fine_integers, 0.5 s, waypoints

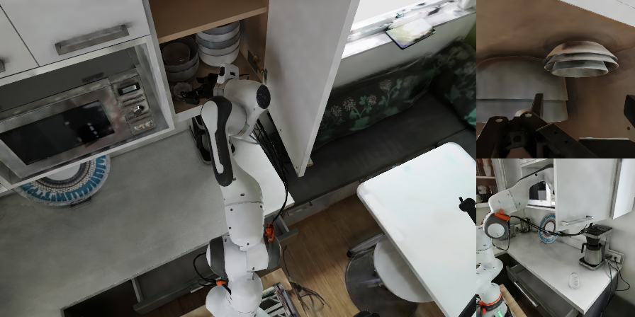R 701 -122 621, 80 45 -41, -49 87 0, 81. Camera -164 77 1529, 48 -22 -85, -41 -91 0
70105,-12172,62113,-5025,19397,3289,8115

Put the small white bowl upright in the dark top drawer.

74026,-9954,59036,-5063,19431,3276,8079
